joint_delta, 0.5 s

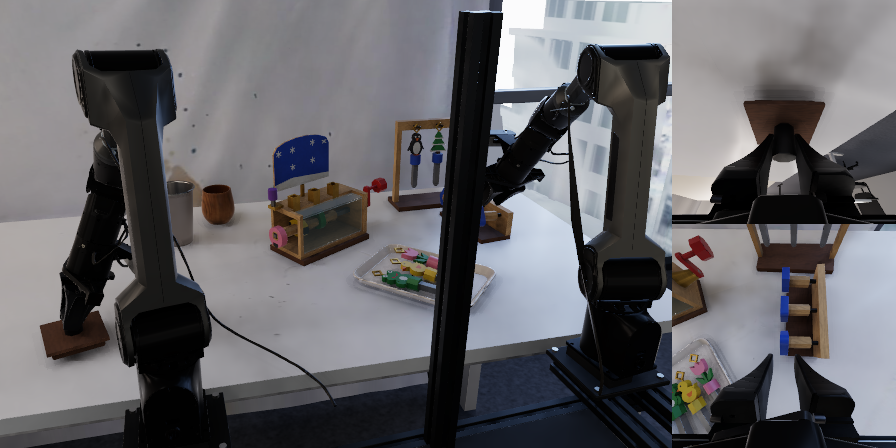R joints -21 105 -65 33 33 -45, 433 -332 109, 50 16 -85, 15 -98 -10, 27. L joints 13 102 -49 31 47 64, 238 461 50, -14 40 -91, -95 -32 1, 26. Camera -578 232 528, 90 -20 -40, -22 -98 0

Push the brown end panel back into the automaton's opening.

R500500500500500500501 L423309615546366395474
